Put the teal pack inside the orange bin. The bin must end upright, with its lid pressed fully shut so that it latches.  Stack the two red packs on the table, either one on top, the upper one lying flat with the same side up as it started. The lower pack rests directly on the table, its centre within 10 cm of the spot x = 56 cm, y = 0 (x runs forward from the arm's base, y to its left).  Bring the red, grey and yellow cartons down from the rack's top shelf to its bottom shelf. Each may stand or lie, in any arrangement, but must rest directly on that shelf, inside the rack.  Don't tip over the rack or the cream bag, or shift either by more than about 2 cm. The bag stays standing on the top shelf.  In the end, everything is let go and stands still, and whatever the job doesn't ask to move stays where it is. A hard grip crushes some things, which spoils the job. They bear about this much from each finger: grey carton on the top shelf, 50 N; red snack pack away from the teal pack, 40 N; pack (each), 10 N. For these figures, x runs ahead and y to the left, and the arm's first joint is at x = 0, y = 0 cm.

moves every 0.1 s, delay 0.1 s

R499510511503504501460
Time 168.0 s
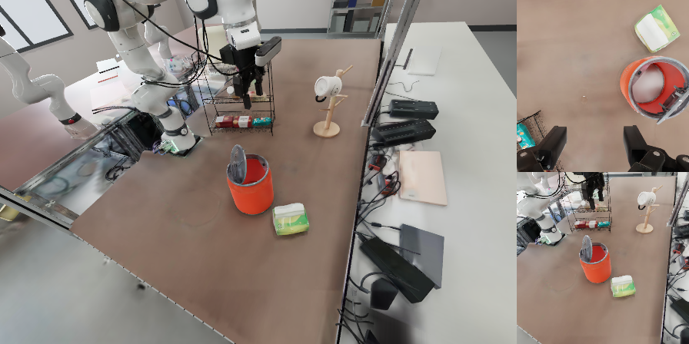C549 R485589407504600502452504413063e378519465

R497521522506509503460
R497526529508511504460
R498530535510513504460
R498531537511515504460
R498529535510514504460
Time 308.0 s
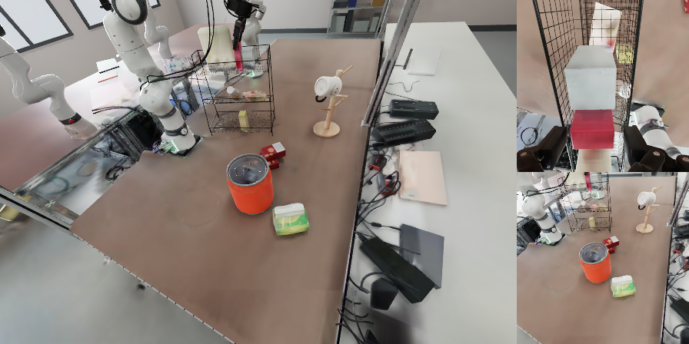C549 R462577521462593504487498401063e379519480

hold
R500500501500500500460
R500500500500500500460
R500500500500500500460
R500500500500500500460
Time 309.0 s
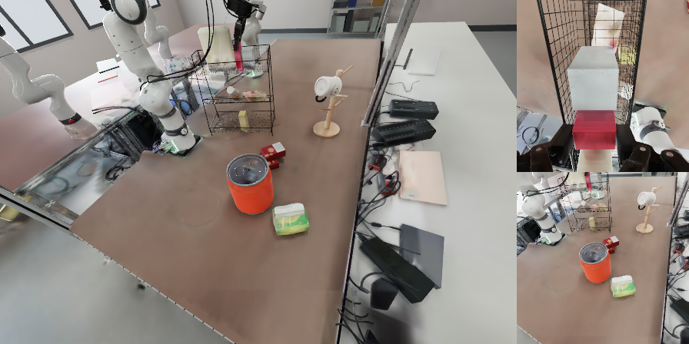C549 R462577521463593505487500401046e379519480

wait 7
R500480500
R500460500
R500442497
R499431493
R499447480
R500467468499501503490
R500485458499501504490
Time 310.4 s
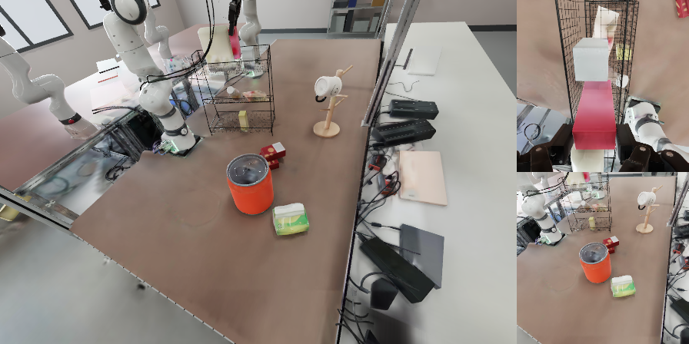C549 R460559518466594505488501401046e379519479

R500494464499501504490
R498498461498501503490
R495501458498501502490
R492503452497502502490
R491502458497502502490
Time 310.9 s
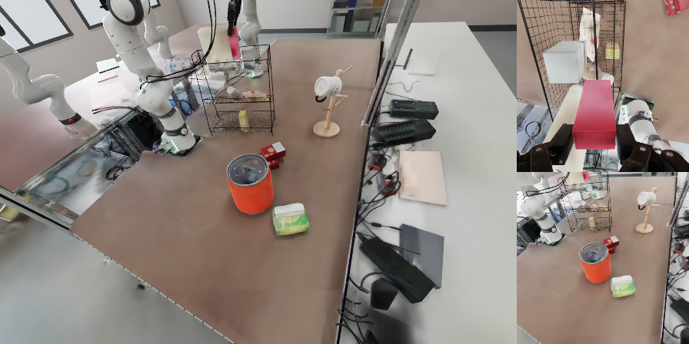C549 R461558507464593508486502401046e379519477

R493512462498507503490
R496523466499512504490
R499526472499513503490
R504534477501518503490
R506537482502521504490
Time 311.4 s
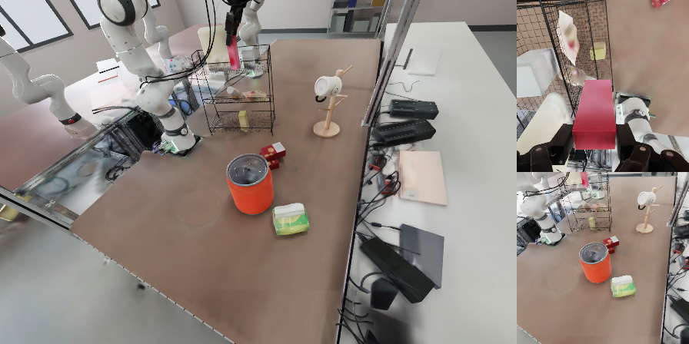C549 R461564491462592512475502403046e376518475

R504529489501519503490
R504531489501520503490
R505533489501523503490
R504526492501519503490
R504529490501521504490
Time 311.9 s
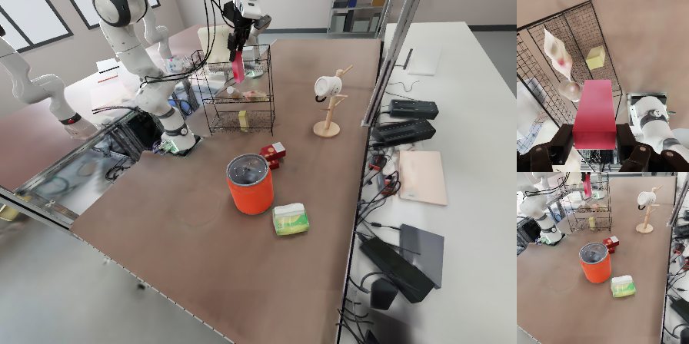C549 R464577485463590524453504412046e375518473

R506532489502523504490
R505526492501519503490
R505530490501520504490
R507532489501522504490
R506526493501519504490
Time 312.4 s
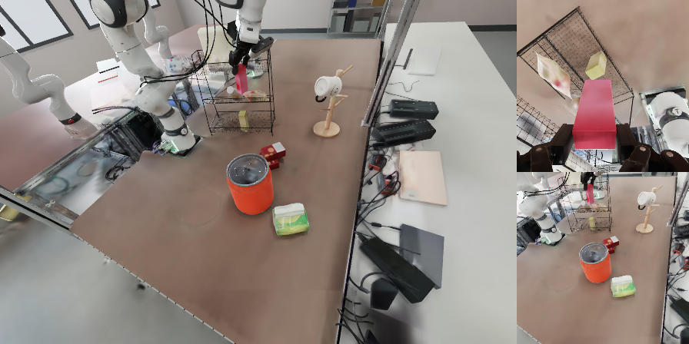C549 R467589480467587535434505425046e374518472

R506529491502521504490
R508532489502523505490
R507526492501519504490
R508530490502520505490
R510533489502522505490
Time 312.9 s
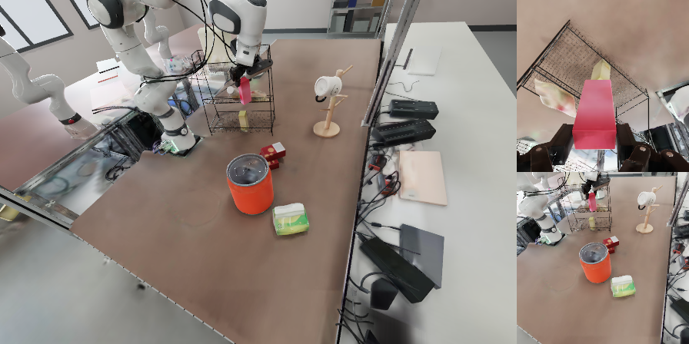C549 R469600475473585545419505441046e374518470

R509527492502518505490
R509532490503520506490
R511535490503522506490
R510529493502518506490
R508533498504519506490
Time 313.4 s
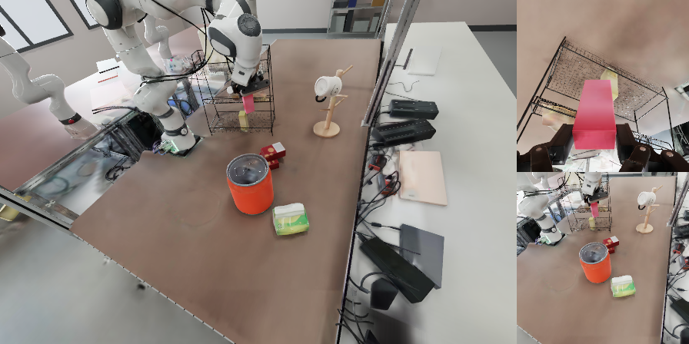C549 R472613470483583554407504465046e375518469

R509537503505522506490
R507529505504517505490
R503532511506517505490
R502533518507518504490
R502529518507517504490
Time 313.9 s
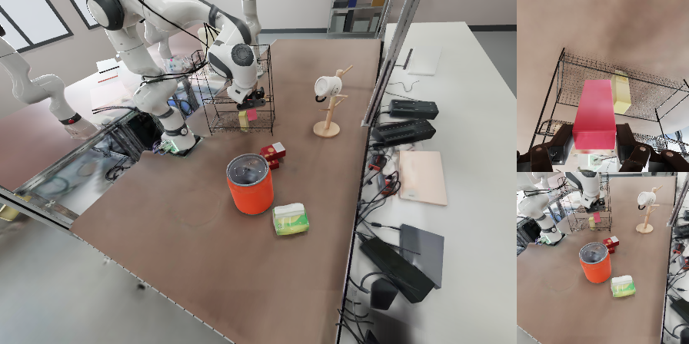C549 R474625471494578562401503486046e377519467

R499531522507517504490
R499532526507517504490
R499531528506516504490
R500529536500511504490
R502525542494507504490
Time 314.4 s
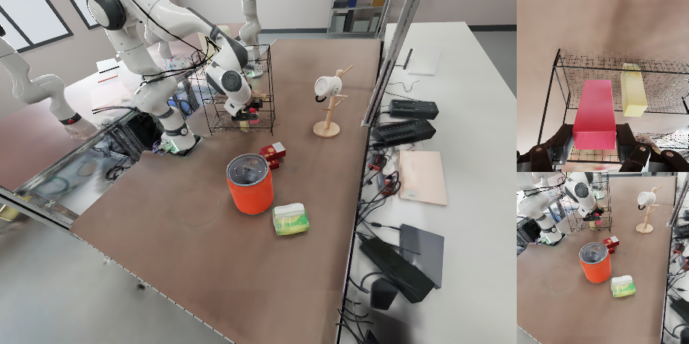C549 R474637477506572569400502507046e377519468

R504518542492505503490
R505516540487503504490
R504513534485502504490
R502510527486502503490
R500512518484501504490
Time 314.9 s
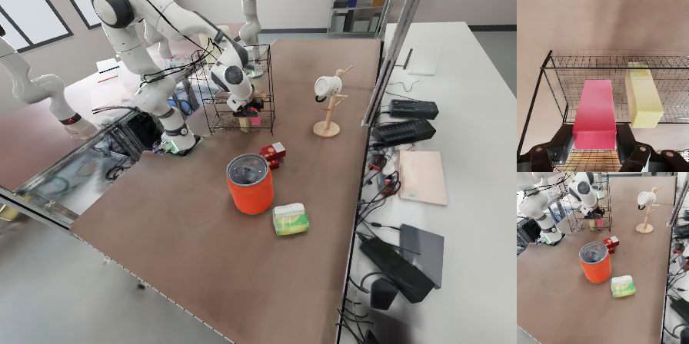C549 R475647490509580560401501513046e377519471

R498513510484501504490
R498513506484500504490
R498510505487500504490
R499508505491500503490
R500507505493500503490
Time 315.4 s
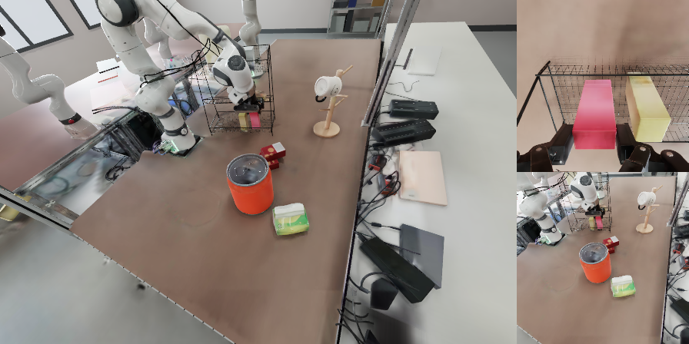C549 R475653493507590543401501513046e376518474

R500508505495500502490
R501509505495500502490
R501510506496500503490
R501509506497500503490
R502506506498500503490
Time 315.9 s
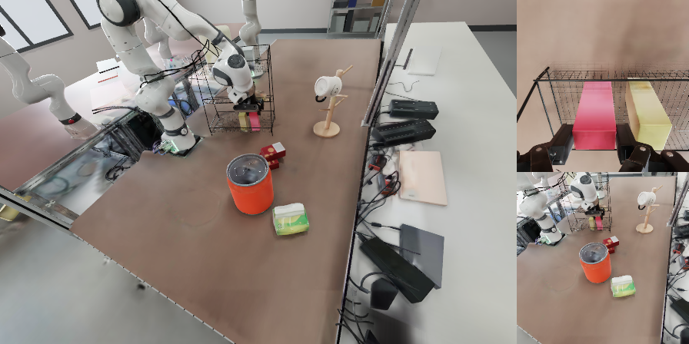C549 R475655493507592539401502514046e376518475

R503505506498500502490
R503503506
R503503507
R502502507
R503502506
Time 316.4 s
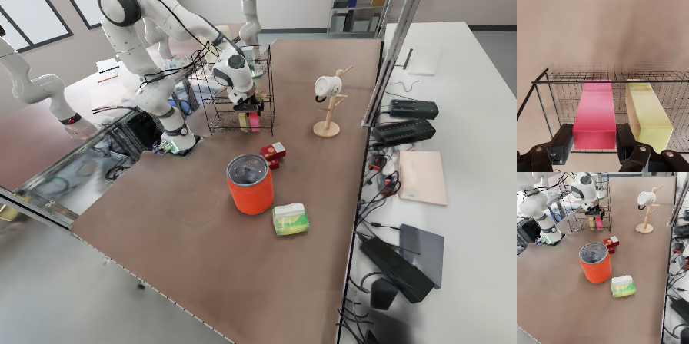C549 R475656493506592537401501514046e377519475

R504501504
R504500502
R504500500
R502500500
hold
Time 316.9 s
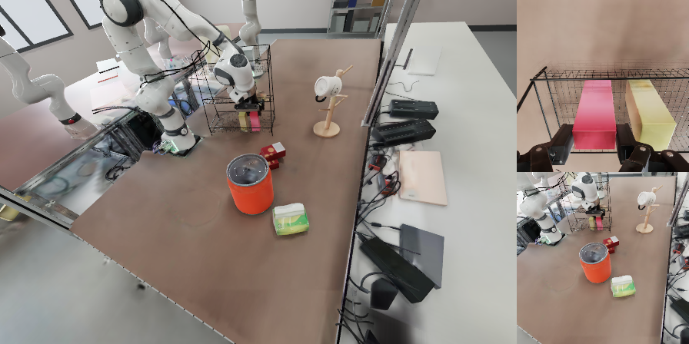C549 R475657495505593537401500514046e378519475

hold
hold
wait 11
R499499499500500500518
R499499499500499500518
R499499499500499500518
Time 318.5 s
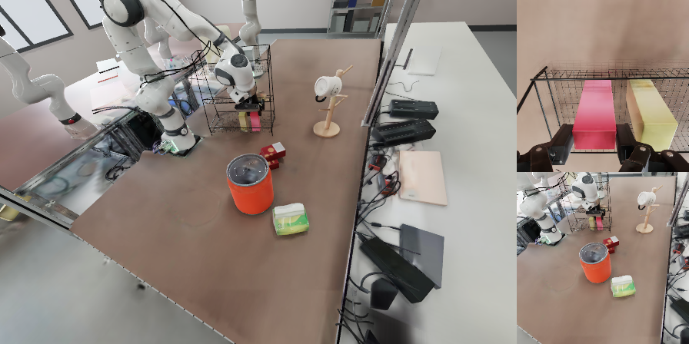C549 R476657495505593537401500514048e379519475

R499499499500499500513
R499499499500499500506
hold
hold
hold
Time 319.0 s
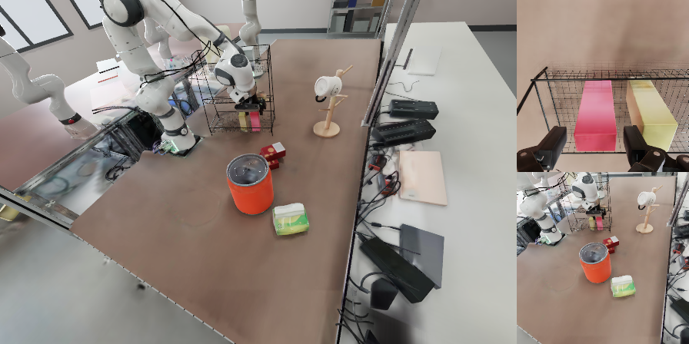C549 R476657494505593536401500514064e379519475

hold
hold
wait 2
R498481489501500500500
R497462477502500500500
R495448463508501499500
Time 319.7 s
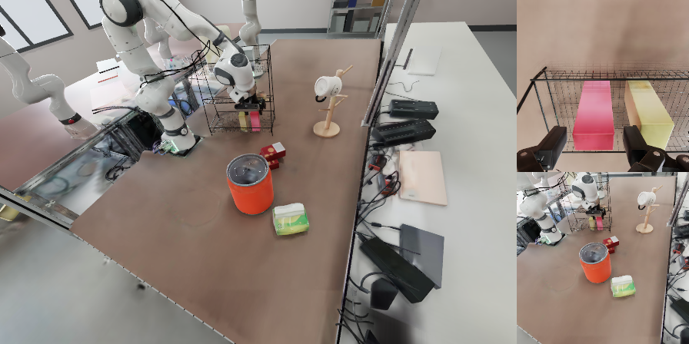C549 R475656494504593537401499513063e378519475

R493442455514501497500
R491440454519501496500
R491441458522501496500
R496437474522501495500
R501434487521501495500
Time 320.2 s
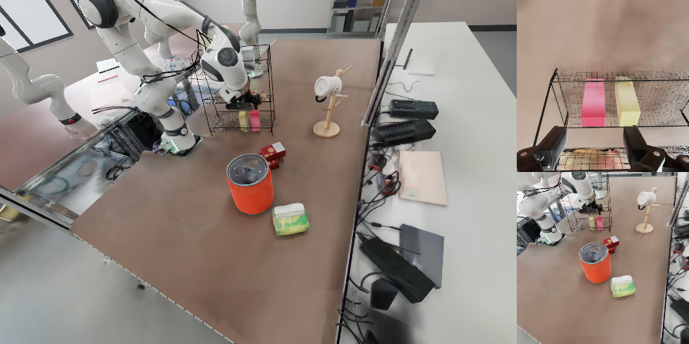C549 R470633475505584554401498513063e365517472

R505430502518501496500
R507428511517501497500
R508427516515501497500
R508428517515502498500
R508428519514503499500
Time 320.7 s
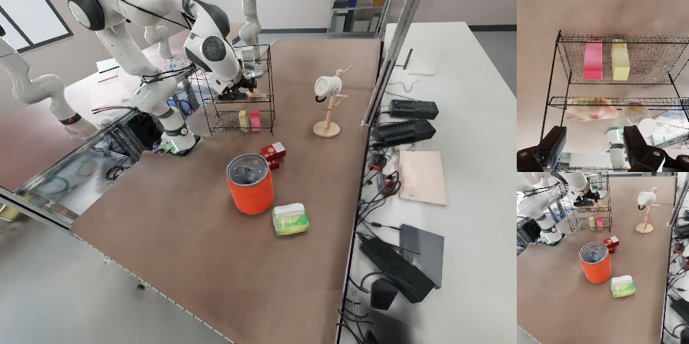C549 R468607475508570571401500511063e359517471

R508429520514503499500
R510433528513503500500
R512436536512504501500
R514452543509504501500
R515467549507503502500
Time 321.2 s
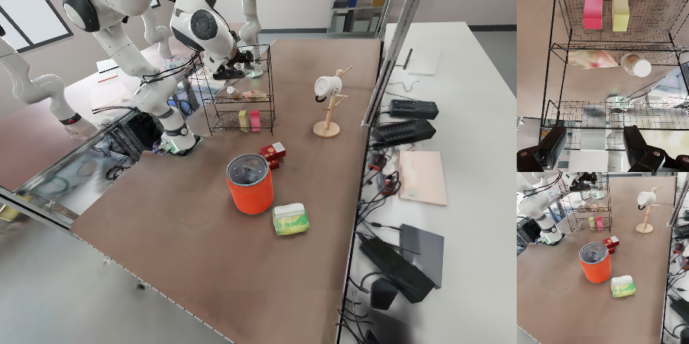C549 R468581483510557581401502511063e354518472

R514479549505503502500
R514489538503503503500
R515495532502504502500
R516498527501505502500
R517499526501506502500
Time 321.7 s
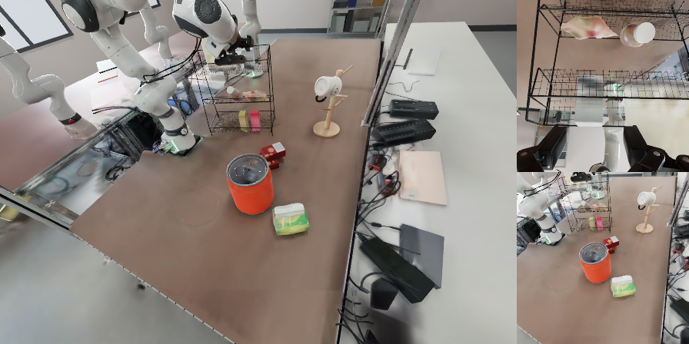C549 R469572497508554584400501509063e350518474

R516500525501506502500
R515500522502506501500
R514501519502506501500
R513502517502506501500
R513502516501506502500
